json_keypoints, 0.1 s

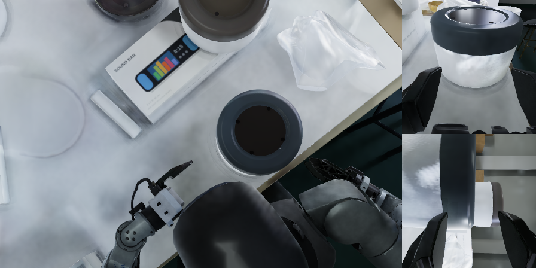R 51 -207 120, 92 38 -6, 7 0 100, 45. L 150 -11 106, 8 -99 -15, -100 -8 1, 68. Camera 109 17 987, 13 -9 -99, -57 -82 0
{"right": {"points": [-59.9, -252.7, 127.9, 48.6, -207.2, 87.8, 53.0, -206.9, 152.6]}, "left": {"points": [140.3, 107.3, 124.0, 106.0, -14.5, 105.9, 193.6, -7.4, 105.5]}}

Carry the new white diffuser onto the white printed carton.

{"right": {"points": [-58.0, -265.1, 121.7, 44.5, -214.6, 70.3, 59.2, -224.8, 140.2]}, "left": {"points": [139.7, 96.4, 127.3, 108.1, -21.4, 88.8, 195.4, -15.8, 101.6]}}
